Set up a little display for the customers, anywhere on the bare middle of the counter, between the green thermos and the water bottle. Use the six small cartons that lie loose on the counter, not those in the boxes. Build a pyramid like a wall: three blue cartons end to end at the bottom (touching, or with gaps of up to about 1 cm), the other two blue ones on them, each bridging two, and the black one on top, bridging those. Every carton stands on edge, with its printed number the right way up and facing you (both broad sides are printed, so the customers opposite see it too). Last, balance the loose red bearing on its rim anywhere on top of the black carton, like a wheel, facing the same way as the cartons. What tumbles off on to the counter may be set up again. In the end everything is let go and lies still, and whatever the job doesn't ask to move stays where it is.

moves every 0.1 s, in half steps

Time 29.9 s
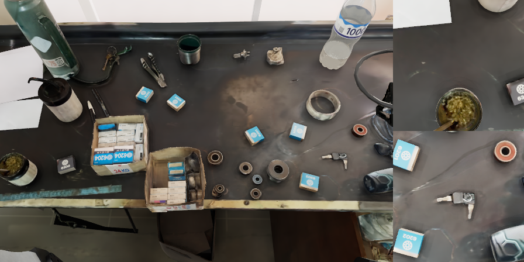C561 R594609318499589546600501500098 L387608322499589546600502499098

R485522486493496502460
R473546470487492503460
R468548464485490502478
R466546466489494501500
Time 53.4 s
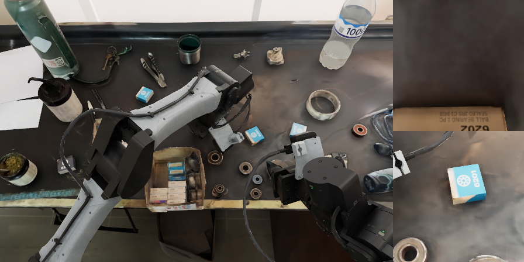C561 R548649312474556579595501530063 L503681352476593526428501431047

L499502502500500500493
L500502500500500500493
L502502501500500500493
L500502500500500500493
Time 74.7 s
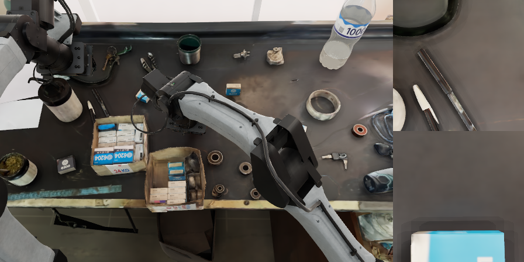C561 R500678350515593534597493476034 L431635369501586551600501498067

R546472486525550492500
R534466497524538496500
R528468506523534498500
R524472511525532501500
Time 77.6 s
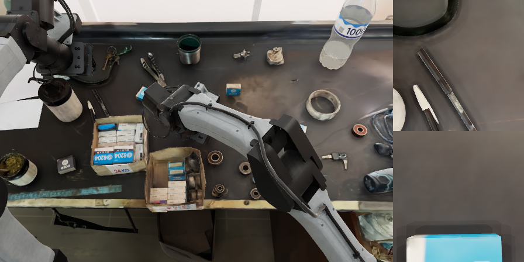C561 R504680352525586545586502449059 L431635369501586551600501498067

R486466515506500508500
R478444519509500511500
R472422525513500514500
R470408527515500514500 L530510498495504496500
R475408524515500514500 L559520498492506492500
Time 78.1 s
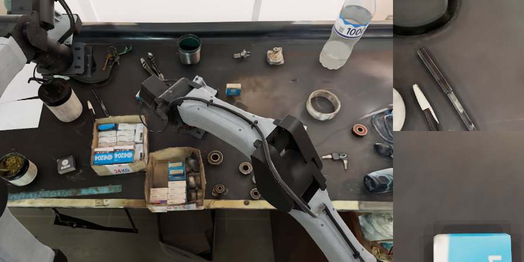C561 R502674354523586547586505449059 L431636369501587550600500498067

R480422521513500512500 L561522496492506492500
R485416517513500514500 L579520493489498480500
R489400516516500517500 L585520486485488471500
R490406514516500517500 L571514491489488474500
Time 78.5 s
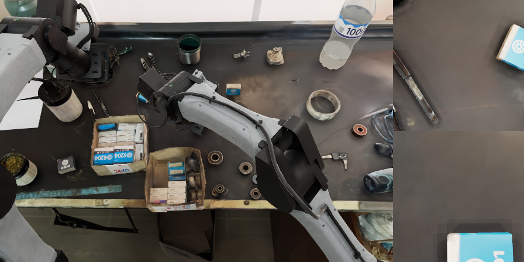C561 R502668354521585548586508449059 L441642367507590543600493499067

R516414494508502508500 L568508494491486473500
R542436474499502498500 L565504491489484472500
R561456459492502492500 L572508489487482472500
R542466474497502495500 L558504493489488478500
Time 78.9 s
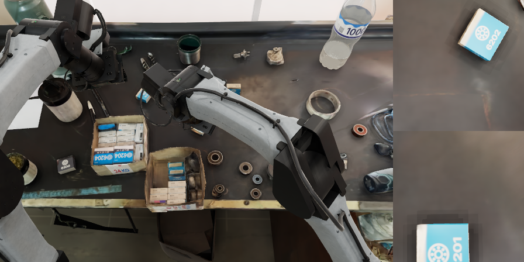C561 R507662349523586546586504449059 L449645365514592537598482508067

R543462473498496499500 L562504492488486476500
R551456466498490499500 L569506492486482475500
R548452470498488501500 L571506493486482475500
R545440473502478507500 L582512488481480472500
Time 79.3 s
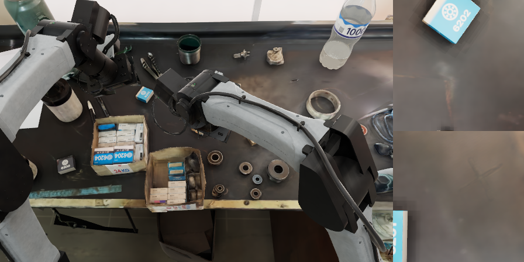C561 R516659342524587544588500452059 L457649363520593531595474517067

R545440471503470511500 L587516485477476471500
R534452476500474506500 L569508490482480476500
R534448476500468506500 L570510486480478476500
R535454470502460507500 L575512486476474475500
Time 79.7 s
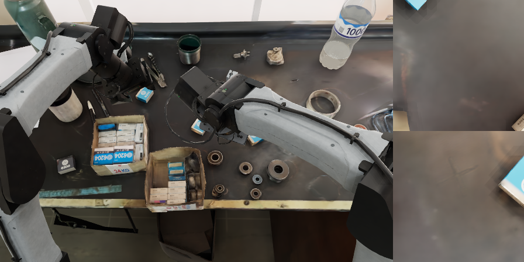C561 R523653336514587546593504464059 L467653361527594523589467531067

R550450456501454504500 L586518482472470474500
R552438456505452505500 L591524480468470472500
R530450473505462504500 L567512483475476478500
R531458471504462501500 L564510487474474480500
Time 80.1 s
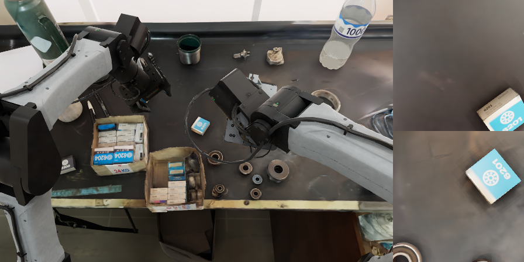C561 R531646329503587549598507483059 L477659358533593512581465548067

R534464466502458499500 L568510488474472480500
R531468471502466499500 L563508489480478484500
R531458471506462500500 L567516481473476484500
R535462464505460497500 L571516484471474484500
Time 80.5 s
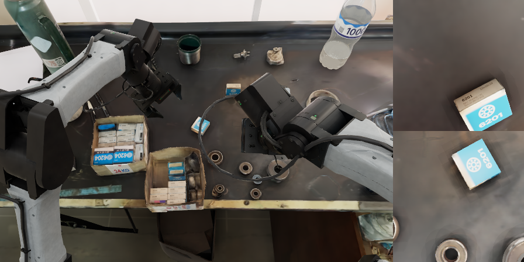C561 R538642323495587549600505500059 L485663356538592506572467562067

R526470472504468499500 L560510488477478485500
R522470473504468499500 L556508485477478487500
R522480473501470496500 L551502487478480488500
R525482472502472494500 L551502489478480488500
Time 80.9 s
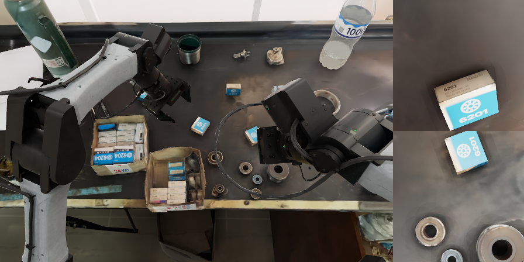C561 R543639317490586550599504514059 L491666355542591500563472573067

R516480480503478497500 L543502487482484489500
R511482482502480499500 L539500488484486491500
R510486486501482498500 L536498489486488492500
R510486486501484498500 L536498489487490494500
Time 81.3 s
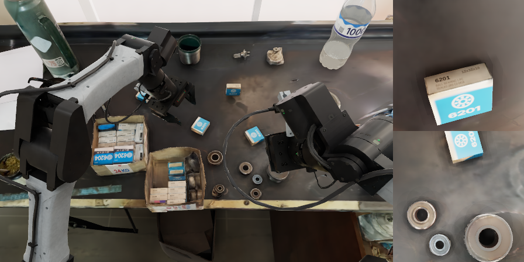C561 R546637314487586549597502522059 L494668354544590496556476579067

R510486488501486498500 L535498487487492494500
R510486488502488501500 L532498488487492494500
R510488488502488501500 L532498490490492493500
R510488488502488501500 L532498490490494493500
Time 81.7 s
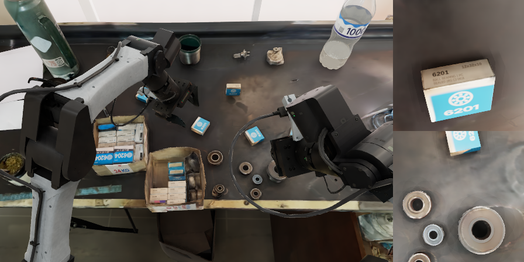C561 R548636312485586549596501527059 L497669353545589494552479583067

R504488493500492500500 L526496489491496495500
R501490498500494500500 L523494492495498496500
R498492501 L521492493
R497490503 L520490495
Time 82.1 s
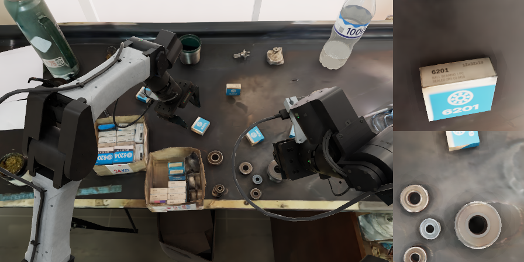C561 R549636311485586549596500529059 L497670353546589493550481584067

R497490503 L519490493
R497490503 L518490495
R497490503 L514494494
R497490503 L509496496
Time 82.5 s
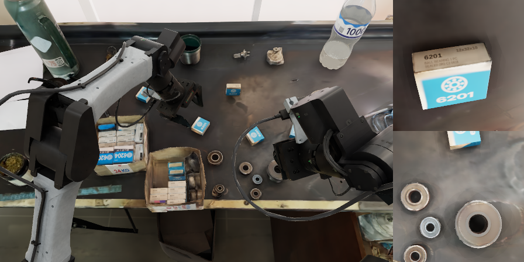C561 R549637311485586548595500530059 L499669352547588493550480584067

R497490503 L502500499
R497490503 L502500501
R497490503
R497490503
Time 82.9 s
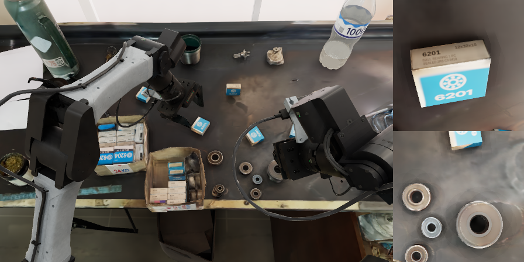C561 R549636311484586548595501530059 L500669352547588492550480584067

R497492503
R499496502
hold
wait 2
L504520501490500506500
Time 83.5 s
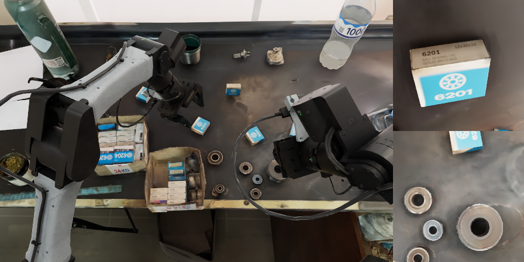C561 R548635311484586549595501530059 L500669352547588491550481584067

L508536502485498510500
L509546505485498510500
L508542500487498511500
L506530502492500508500
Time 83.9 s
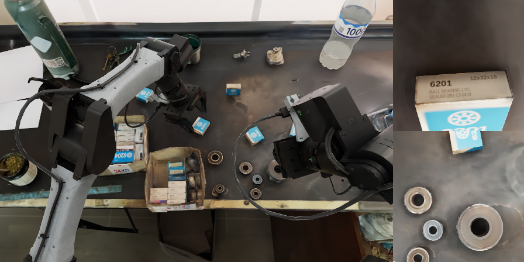C561 R548635311484586549595501530059 L502676351542589482551493586067

L505520504496500507500
L503518503498500506500
L501520502498500506500
L498514501498500506500
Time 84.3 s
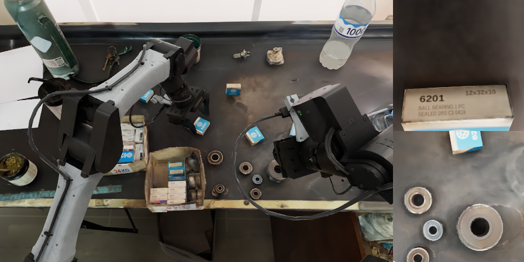C561 R548635311484586549595501530059 L503678351541589480551495586067

L498516501500500506500
L498516499500500506500
L500518500500500506500
L498516499500500506500
